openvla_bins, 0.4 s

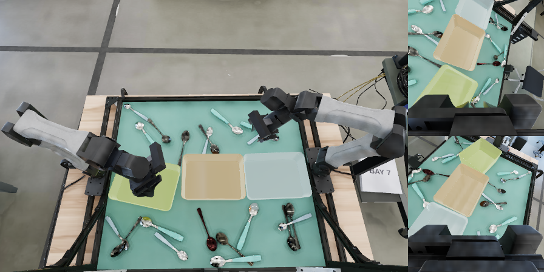R 205 -4 931, -57 47 67, -42 -87 25, 44. L -183 183 812, 52 47 71, 29 68 -67, 36. Camera 1019, -1 -42 -91

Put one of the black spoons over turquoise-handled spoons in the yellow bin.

143 114 161 121 106 115 153 108 159 137 120 82 104 125
